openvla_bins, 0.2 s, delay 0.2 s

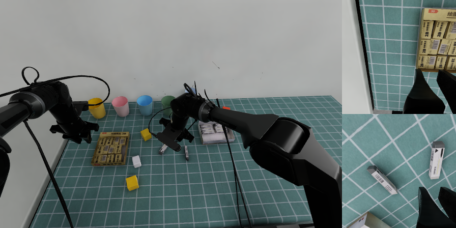R 11 103 639, -12 59 80, -83 -49 25, 24. L -315 93 558, -2 66 75, 100 -4 6, 28. Camera 603, 1 -66 -75

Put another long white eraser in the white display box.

123 130 127 128 128 128 59 128 128 128 128 128 128 70
